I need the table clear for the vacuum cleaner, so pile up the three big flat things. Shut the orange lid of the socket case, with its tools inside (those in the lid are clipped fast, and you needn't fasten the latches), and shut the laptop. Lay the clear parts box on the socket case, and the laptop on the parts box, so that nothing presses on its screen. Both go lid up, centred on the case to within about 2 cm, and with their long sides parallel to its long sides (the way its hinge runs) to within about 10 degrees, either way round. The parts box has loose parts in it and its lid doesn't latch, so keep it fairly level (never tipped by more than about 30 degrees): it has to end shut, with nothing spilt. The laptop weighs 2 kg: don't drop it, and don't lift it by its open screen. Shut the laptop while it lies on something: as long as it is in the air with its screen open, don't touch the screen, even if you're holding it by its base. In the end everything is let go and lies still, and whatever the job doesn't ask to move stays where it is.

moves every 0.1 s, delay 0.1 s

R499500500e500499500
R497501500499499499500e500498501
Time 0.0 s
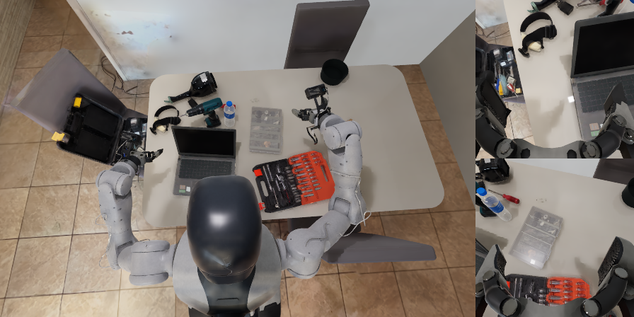C571 R568713383473555579595500532121e604732279 L400743351519557580597500477121e383755238

R493502500499497498500e501496502
R490503500498496497500e501493503
R487504500498495496500e502491503
R485505500497494496500e502489504
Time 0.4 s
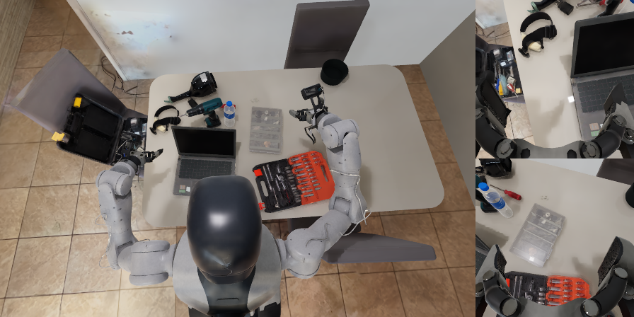C571 R563715383471558576593498537121e604730280 L400743351519557580597500477121e383755238

R484507499497494495500e503487504
R485508499496494494500e503485504
R485510498495493493500e503483504
R487512497494493492500e504481504
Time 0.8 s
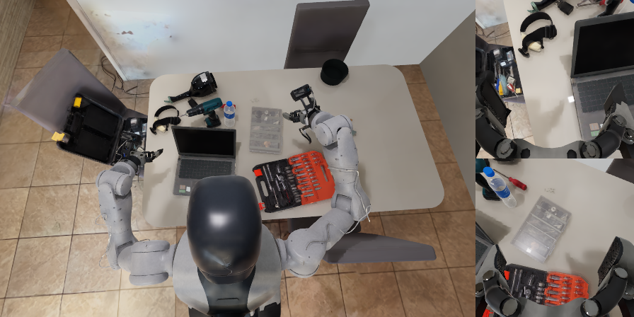C571 R556719382469564570589493546121e605725282 L400743351519557580597500477121e383755238

R490514495494493492500e504480503
R494516495494494492500e505480501
R498518494493494492500e505479500
R503519493492495491500e505478500
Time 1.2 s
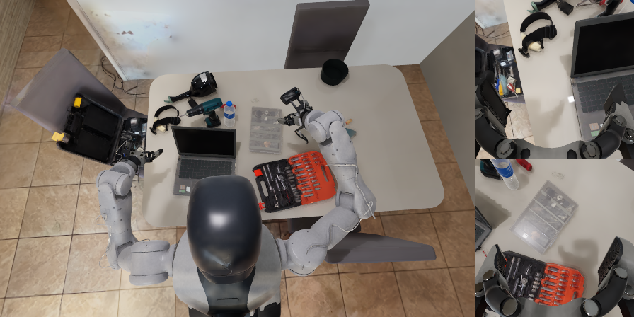C571 R552726379469574560582489556121e607717283 L400743351519557580597500477121e383755238

R509519493491496492500e505477498
R513520492491497492500e506477496
R520520491491499492500e506477494
R524520489490500493500e506478493
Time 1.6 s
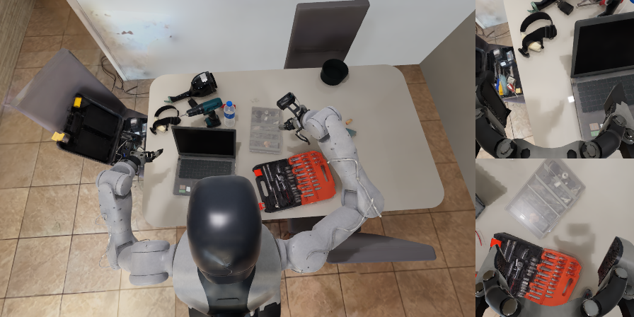C571 R556735376475584548578488562121e609709282 L400743351519557580597500477121e383755238

R529520488490501494500e507479491
R533520487490502495500e507480489
R536518485490503496500e507481487
R539517484490504497500e507482486
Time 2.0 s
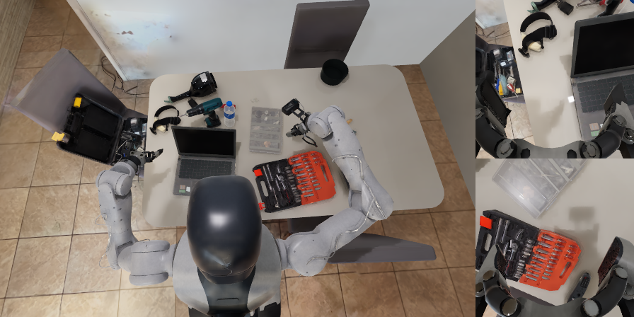C571 R567744370482592535578492563121e611701278 L400743351519557580597500477121e383755238

R541516482491505498500e507484485
R542516481491506499500e507486484
R541514480491507500500e507488484
R541513479491508501500e506489484
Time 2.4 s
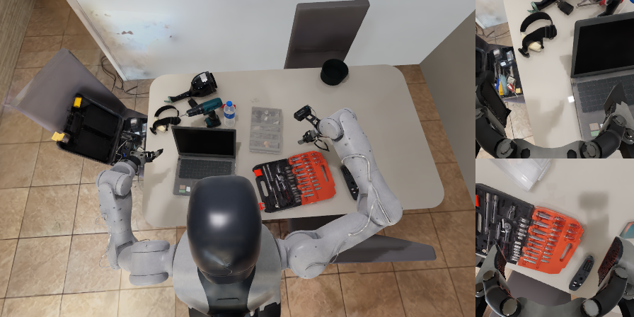C571 R582751362485596523582499558121e614695272 L400743351519557580597500477121e383755238

R540513477492508502500e507491483
R538513476493508503500e507493482
R535513476493508504500e506494483
R532512477494508505500e506496484
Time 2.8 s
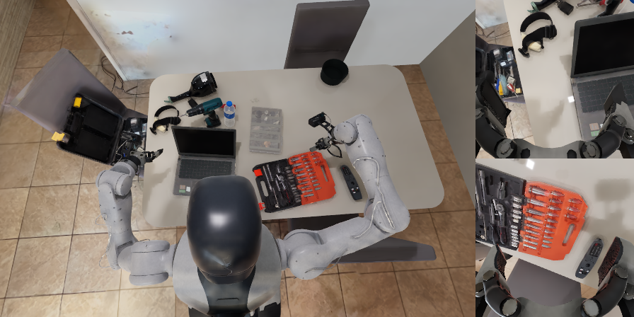C571 R597756352482598513587509549121e616692266 L400743351519557580597500477121e383755238

R529511477495508505500e505497484
R526511478495508506500e505499485
R523511479496507506500e504500487
R521511480496507505500e504501487
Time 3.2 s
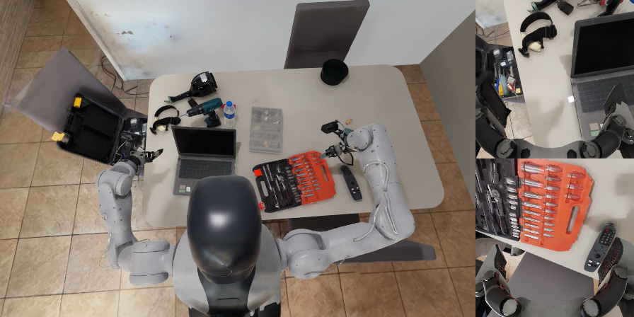C571 R607761343476597508590519539121e618691261 L400743351519557580597500477121e383755238

R517510482497507505500e504501489
R515509483497506505500e503501490
R512508485498505505500e503502491
R510507488498504504500e502502493
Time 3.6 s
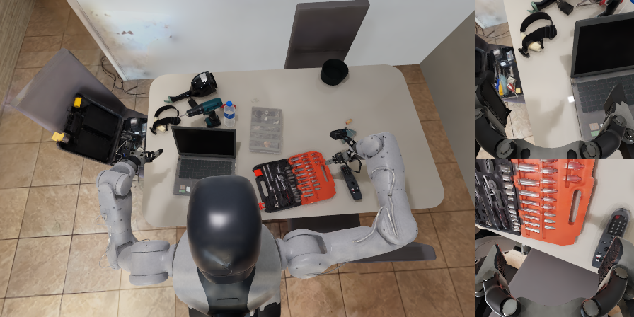C571 R612765336470595506591527531121e619692257 L400743351519557580597500477121e383755238

R508506490498504504500e502502494
R506505492499503503500e501502495
R505504494499502502500e501502495
R502502497e501501497
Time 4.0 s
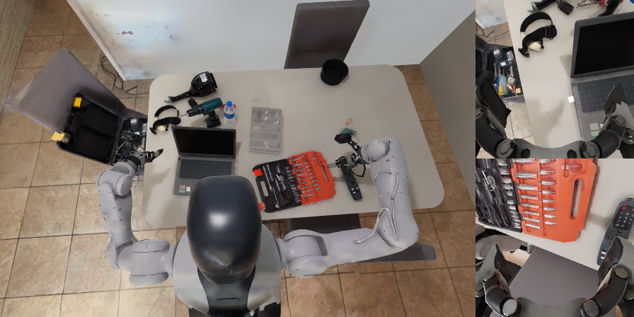C571 R615767333466594505591531527121e619692255 L400743351519557580597500477121e383755238

Re500500498
hold
hold
hold
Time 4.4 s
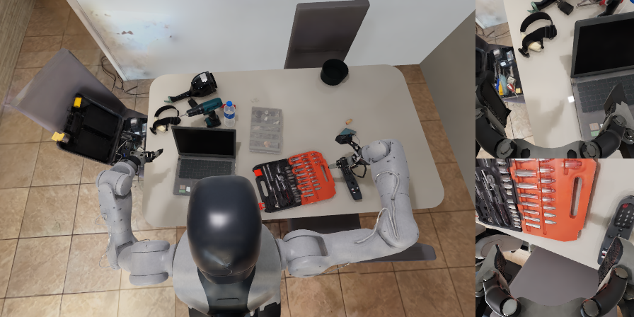C571 R615767333466594505591532527121e619693255 L400743351519557580597500477121e383755239

hold
R500510500500500501491 L506507512502507499494
R500521500500500500491 L513515523504513498494
R501518498499501500494 L509514517501509497495e493494504
R500518498499500500490 L510513517501510497492e492492507
R500523500500500500491e497494509 L512515524504514499493
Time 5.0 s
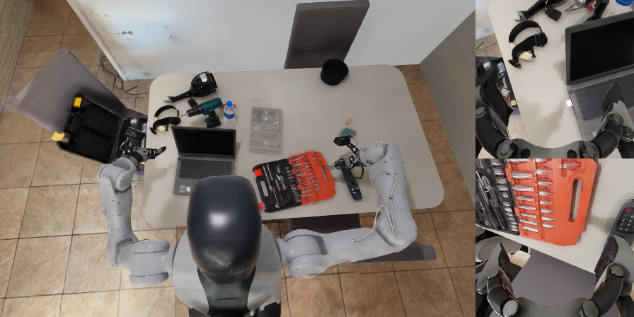C571 R615774333465593506591533526110e619693256 L404747358534552578592499461113e382754241

R501518498499500499494e497493508 L508514518502509498500
R503518496498500498491 L509512518501509498493
R502522500500500499491 L514514524503514498493
R502517498499500499494 L509512518502509498495
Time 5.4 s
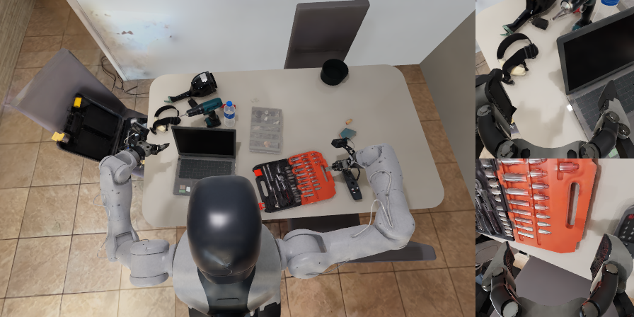C571 R615782333465593506591532526097e618692259 L409753367548548573584499445104e382753247

R501516498499500499491 L508510517502508497493
R501516500500500500492 L510510518503510498494
R501518498499499500494 L509513519502509498500
R501511499 L506506512501506499500
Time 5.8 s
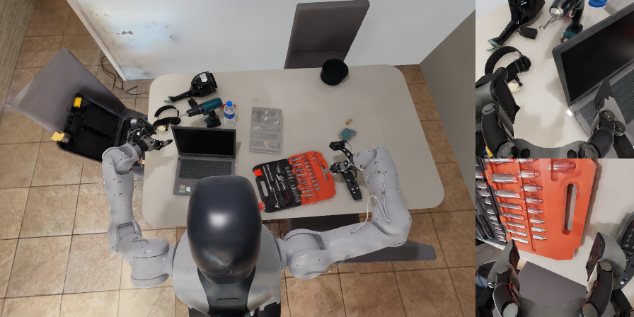C571 R615789333465593506591533526089e618693261 L412757373558544568576499435097e383752255

R500508500499500499491 L505505510501505499493
R501508501500500499491 L506505509502505499493e495491510
R501508500500500500494 L506506509501504499495e493489509
R501507499 L502506507500504500500
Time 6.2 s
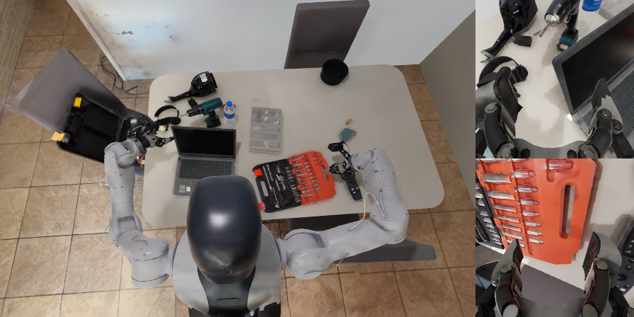C571 R615792333465594505591532526080e617694263 L415759377563542565572499430091e383750260

R501506500 L502504506500504500500
R500505501 L502504506501503500500
R500504501 L504503506501503500500e495491506
R500504500 L504503505500502499500e492489505
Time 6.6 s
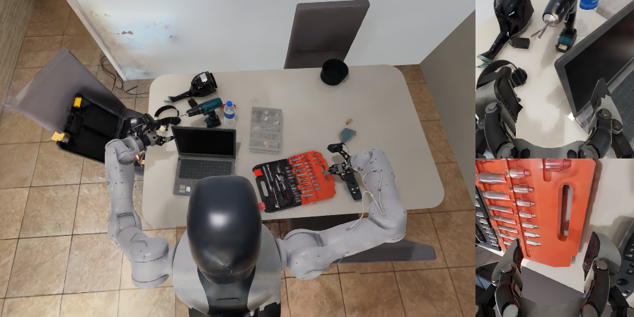C571 R615794332465593505591533526080e617694264 L416760379567541562568500427091e383747263

R500504500 L501504505500502500500
R501503500 L501503503
L501501502
Le495495500
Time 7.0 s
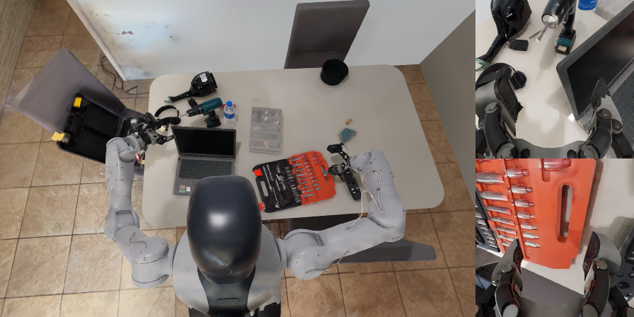C571 R615795332465593505591533526080e617695265 L416761380568541561567500426091e381745264

Le495495500
hold
hold
hold
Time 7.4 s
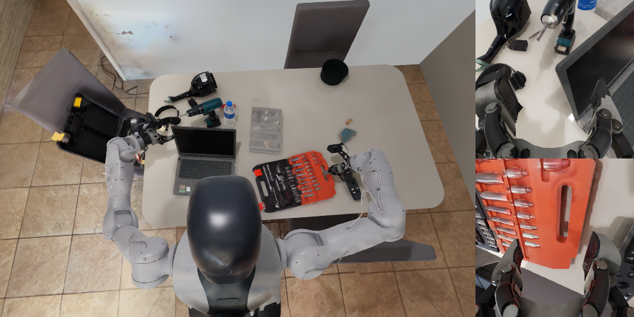C571 R615795332465594505591533526080e617695265 L416761380568541561567500426091e380744264

hold
hold
R500513500 L506502500
R500525501 L512504500
R501521497 L512504499
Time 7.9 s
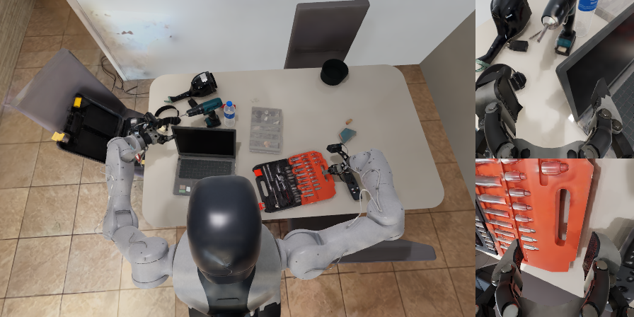C571 R615799333465593506591532527080e616695267 L418762381568541561567500426091e380744264

R501515497 L513505499e496496499
R500514500 L515506500e495495499
R500513499 L518507499
R500509498 L517506499
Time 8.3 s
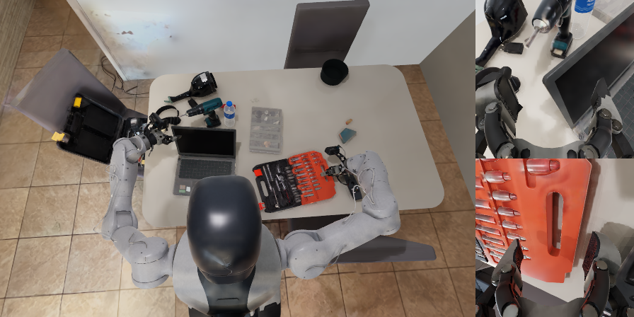C571 R615805333465594505591532527080e615697271 L423764381568541561567500426091e380744263

R499504499 L512504499
R499502500 L510504498
R499502500 L509503499e496495500
R500502500 L510503499e495494500
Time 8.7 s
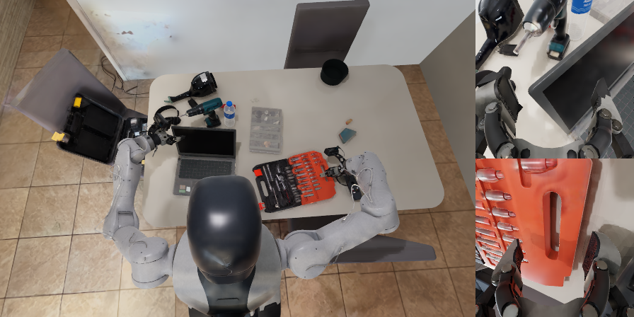C571 R615806333465594505591532526080e614698272 L427765381568540561567499426091e381745263

R500502500 L507502498
L507500498
R499502500 L506500497
L506501497
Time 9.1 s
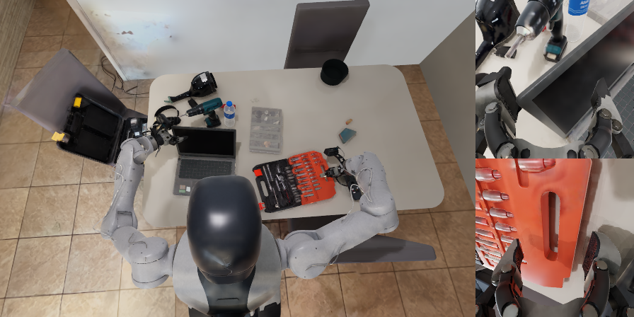C571 R615807333465594505591532526080e614698272 L430765380568541561567500426091e380744263

R499501500 L506501497
L506501497e496496499
L506501496e496496500
L505502496
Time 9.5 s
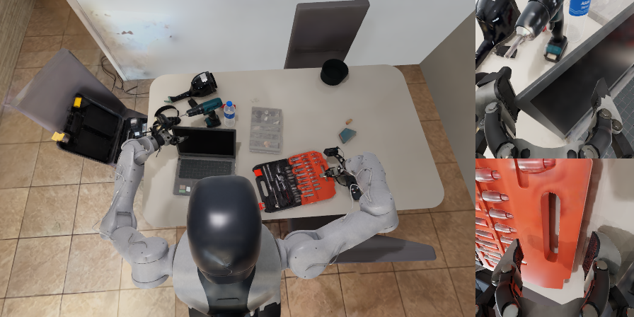C571 R615807332465594505591532526080e614699272 L430765380567541562568500427091e379743263

L505501497
L506501497
L506501497
L505501497
L505501497
L505501497
L505501497
L505501497
L505501497
L505501497
R500501500 L505501497
L505501497
R501501500 L505501497
R500501501 L505501497
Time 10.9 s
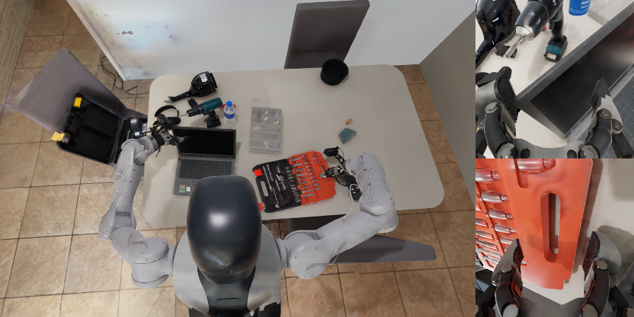C571 R615807333465594505591532526080e614699272 L430765380567541562568500427091e378743263

R500501500 L505501497
L505501497
L505501497
L505501497
L505501497
L505501497
L505501497
L505501497
L505501497
L505501497
L505501497
L505501497
L505501497
R500501500 L505501497
R500502500 L505501497
R500502500 L505501497
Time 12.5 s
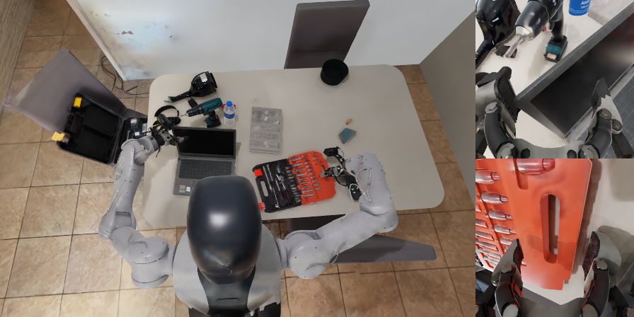C571 R615808333465593506591532527080e614699272 L430765380567541562568500427091e378743263

R500503499 L505501497
R500503499 L505501497
R500502499 L505501497
R500502498 L505501497
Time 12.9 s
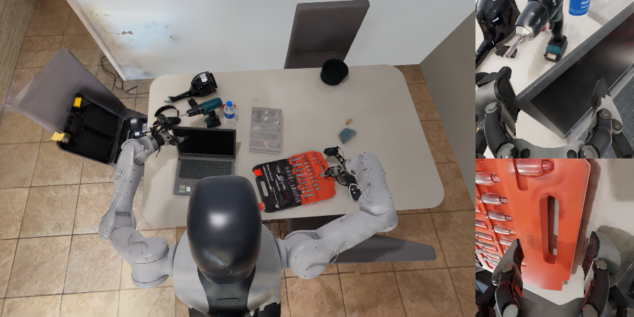C571 R615808333465593506591532527079e614699272 L430765380567541562568500427091e378743262

R500502498 L505501497
R500502498 L505501497
R500502498 L505501497
R500502498 L505501497
R500502498 L505501497
R500502498 L505501497
R500502498 L505501497
R500502498 L505501497
R500502498 L505501497
R500502498 L505501497
R497501498 L505499491
R494500497 L505498484
R491500496 L505495477499502501500
R490500496 L506493474498502502500
R491500497 L507492468498501502500
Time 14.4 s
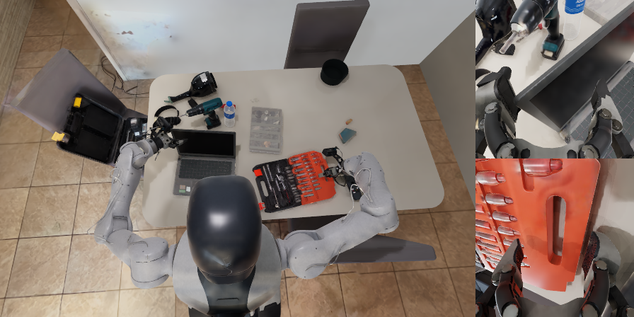C571 R613808332465594506591532526079e614698271 L429763374566543562568500427091e374741257

R493500498 L508490462498501502500
R494500498 L508493473
R493500498 L508495475499502501500
R492500497 L508495471499501501500
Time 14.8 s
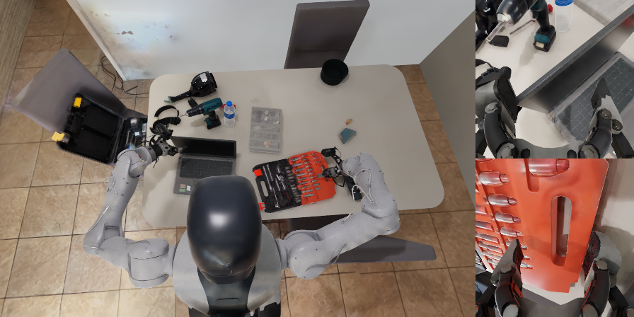C571 R612808332467594506592531526081e615698270 L430761364564546561569500428091e369736248

R492497497500500500500 L509496464498501502500
R492495498500500499500 L511497462498501502500
R491492498500499496500 L511500460498501501500
R491490498500499494500 L512503459498501501500
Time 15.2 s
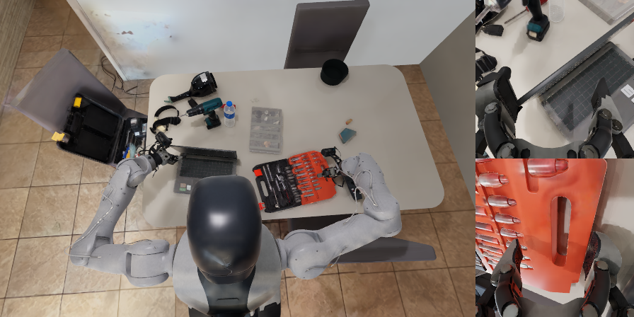C571 R612806332472596507593525525082e616696268 L430760351561550562571501429092e364729239

R491492498 L511503472
R490489498500500496500 L512506471498503500500
R490484498500501492500 L510508466498502500500
R489487498500500495500 L509506473e497488483
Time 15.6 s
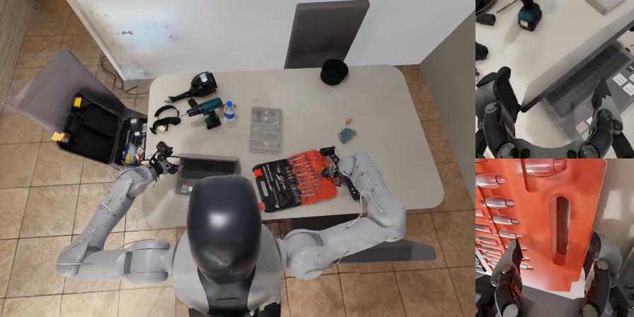C571 R612802332484598508596514524082e617693264 L431763340559553561572501430092e361721231

R488487499501500495500 L509512473498501500500e501499482
R488484499501500491500 L509516468498501500500
R487487498500499495500 L509513473
R486486498500499494500 L510516474498501500500
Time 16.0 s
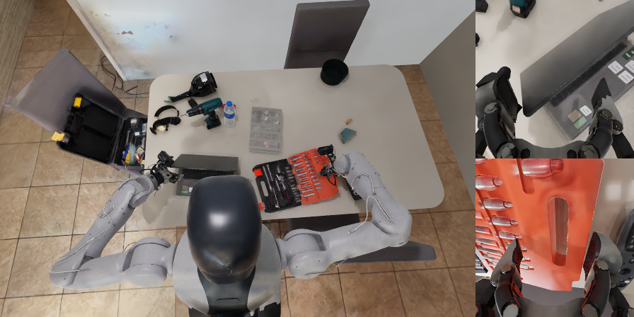C571 R612797332496599509597502523082e617690261 L431768332557556561573501431093e361719224

R486483499501500490500 L510520471498501501500
R486487498500499494500 L510514476
R485487498500499494500 L510516478498501499500
R484484498501500491500 L510521477498501500500
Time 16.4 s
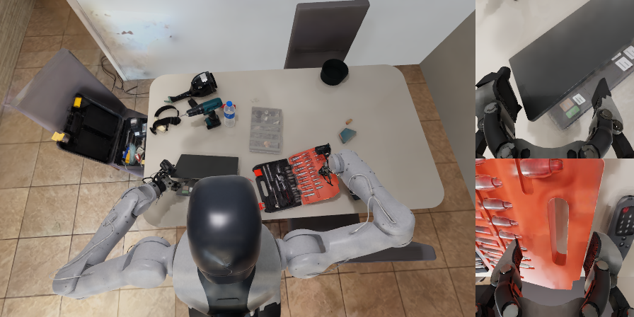C571 R611792332510599510597488520082e616685261 L431775325554558561573502432093e363722217

R485488498500498495500 L509516481
R484489498500498494500 L510515484e505506491
R482485498500499490500 L506519485499500500500
R479482497498499487500 L500525487498498501500
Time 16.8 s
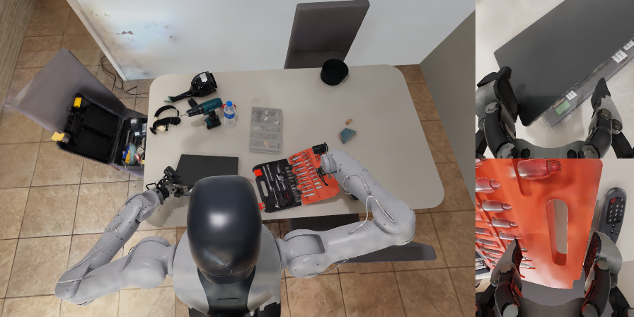C571 R609786331525596511595473518083e613680264 L434783318555559559573500431091e364723214

R479483497498499487500 L500522490498499501500
R479485497498499488500 L499517494
R478487498498499489500 L499512497499499501500
R483493499499498494500 L498507499
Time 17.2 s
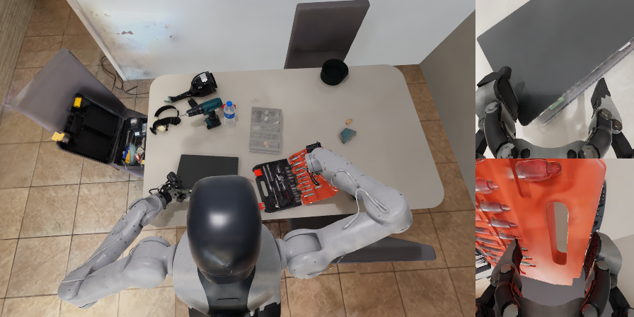C571 R605779330545589508588455517083e606673271 L434789315554561558573499432091e365725212

R483494499499498495500 L498505500
R483494499499499494507 L498504500
R483494499499498494500 L498504500
R486497499499498497500 L498502501
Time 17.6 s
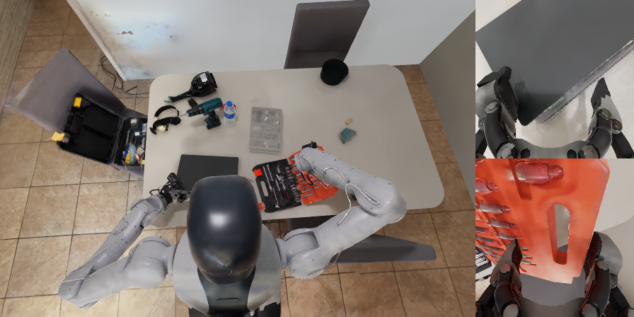C571 R602776329554584507582446516083e601670277 L435791315554561558573499432091e366725212

R486498499499498499500 L498502501
R486498500499498499500 L498501501
R486497500499498499500 L498501501
R486497500499498499500 L498500501
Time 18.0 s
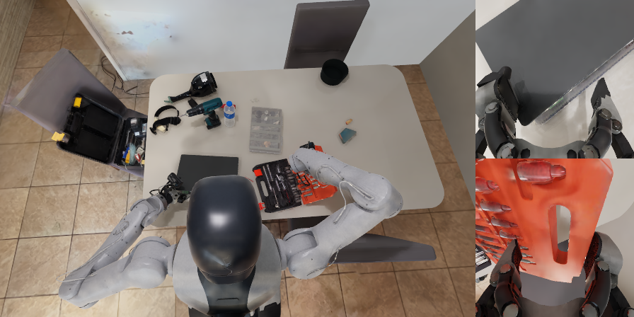C571 R600775329558582506580442516084e598668279 L435791315554561558573499432091e366725212

R486498500499498499500 L498500501
R488499500
R490501500
R491502501e494497503
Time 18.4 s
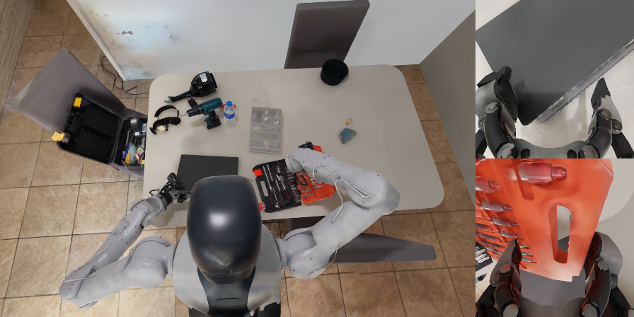C571 R599774328560580506579440516084e595667281 L434791315554561558574499432091e366725212

R491502501e494497503
R492502501
R492502501499498502500
R492502501499498502500
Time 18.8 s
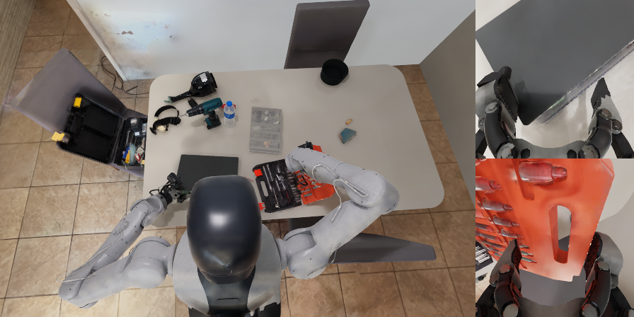C571 R599774328560580506579440516084e594667282 L434791315554561558574500432091e366725212

R492502501499498502500
R492502501499497502500
R492502501499497502500
R492502501499498502500
R492502501
R492502501499497502500
R492502501499497501500
R489500500499498500500 L499492500
R486498499499498499500 L499484500
R482495498498498497500 L500479500
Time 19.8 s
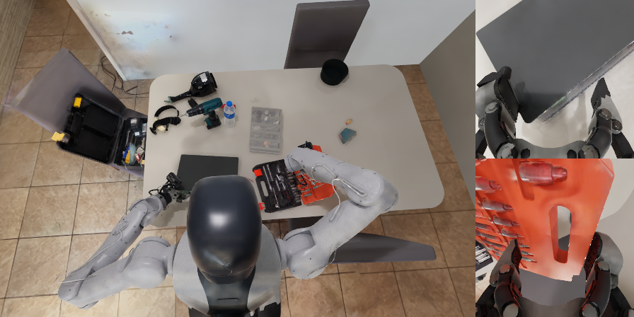C571 R598773328561579505577439516084e592666283 L433788315553561558574500433091e366724211

R479493497498499496500 L500480499
R477492497498499495500 L500483500499500499500
R476493497499499495500e470490514 L501485501498499498500
R475493497499498497504e472489510 L502489502498498497500
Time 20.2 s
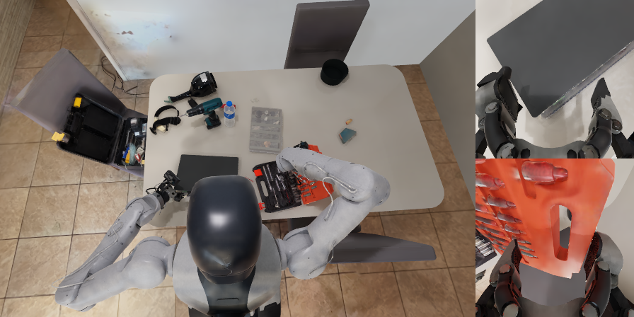C571 R592769327567574503573433514084e585663286 L433782315553562558575498433091e365723210

R475492497498497500500 L503492503498498497500
R475492496498497501490 L503495505497498496500
R475492497499498501490 L504496506497498496500
R475493496499498502489 L503498505497497496495
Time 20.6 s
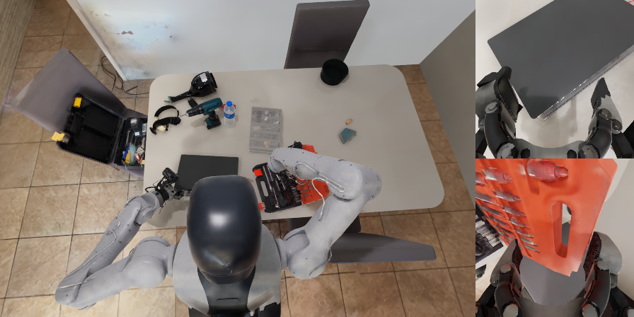C571 R584765325569572503571432515081e578660288 L434779317554561557577491436091e365723211

R474493496499498502491e479488500 L504499504496497495495
R474494496499498501488e474488501 L503499504496497495495
R500500500500500500492 L500500500500500500500
R500500500500500500494 L500500500500500500500
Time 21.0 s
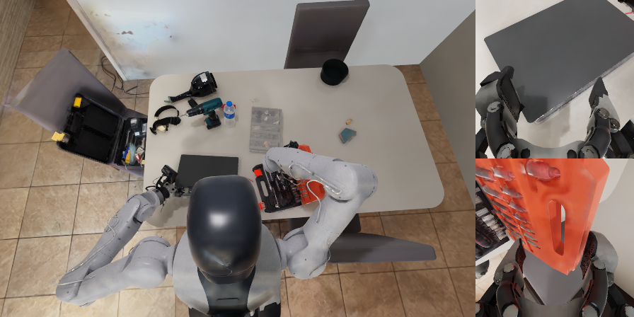C571 R582762325569572503571431514070e575658287 L434779318555561557578486440085e365724213

R503502500
R503502500
R501501499
hold
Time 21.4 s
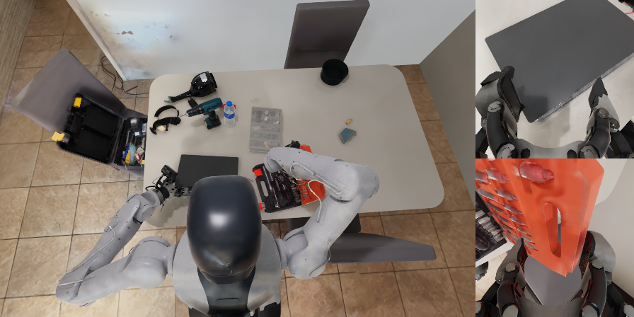C571 R583763325569572503571431514070e576658287 L434779318555561557579485440085e365724213

hold
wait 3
R485500496498499501500 L501500501499499499500
R470499493497498501500 L502499502498499498500
R471500493498497501500 L502499502
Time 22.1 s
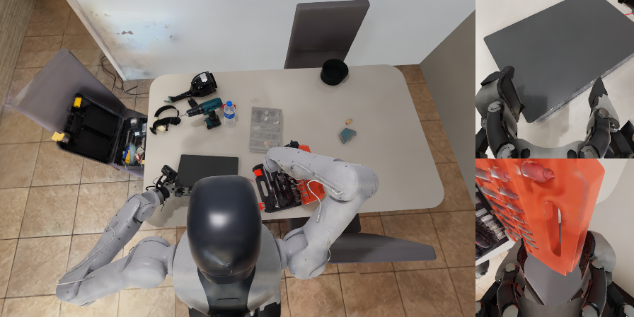C571 R578762324569573502572432514072e573657287 L435779318556561557579483441085e364724214

R477501495499497500492e469491503 L502499504498498497500
R479500495499497498491 L503499505497497495500
R478500495499497497487 L503499505497497495500
R477501495499498498489 L502499505496497496500
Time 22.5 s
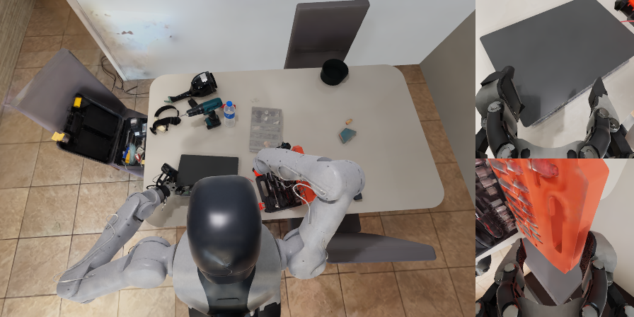C571 R570760322570571503570430515072e561653288 L436779320557560556579477444085e364724216

R478502496499498498489 L502498505496497496495
R479503496499498498490e463497499 L503498506497497495495
R481505496500498498491e464499499 L503498505497496495495
R482506497500498498492 L503498505496496495500
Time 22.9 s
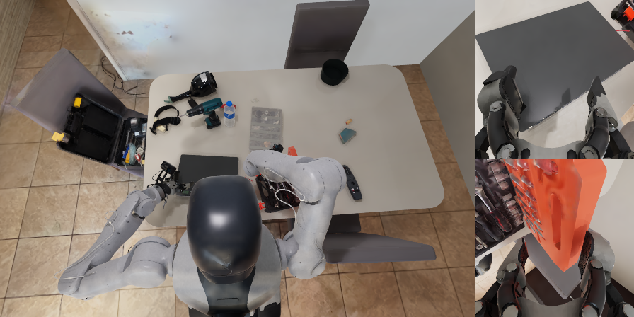C571 R562760320572569504568428514068e549652288 L437778322558559556580469449080e364726218

R484507497499498499493 L503498505496497495500
R485507497499498499504 L503499506497497495500
R487504498e474500495 L503499506497496495500
R488502498e473498491 L503498505496496495500
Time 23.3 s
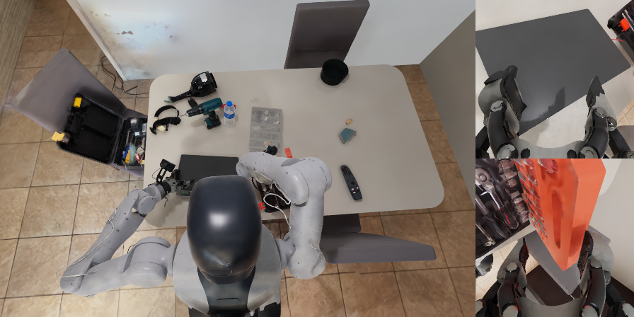C571 R557761319573568504567427514066e540652286 L438778324560558556580461455079e364728219

R491499499 L503498505496497495500
R494497500 L503498506497497495500
R494498500e482498491 L503498506497496495494
R493499501e479499491 L504498505496496495494
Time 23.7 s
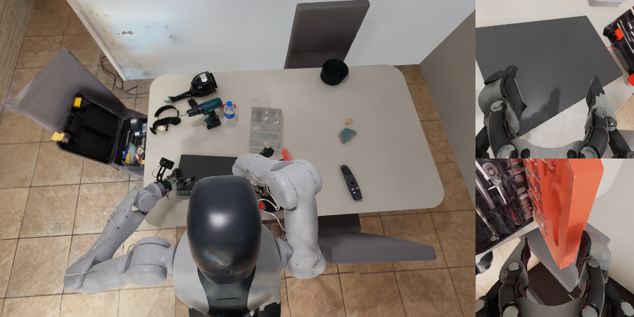C571 R553761317572569503568428517061e535651284 L439777326561557555579454461077e365730221

R495504501500499503514 L504498505496497495495
R495509500499500508500 L504498506497497495500
R491515498499500509505 L503498506497497495500
R488518497499500508500e499504504 L503498505496497495500
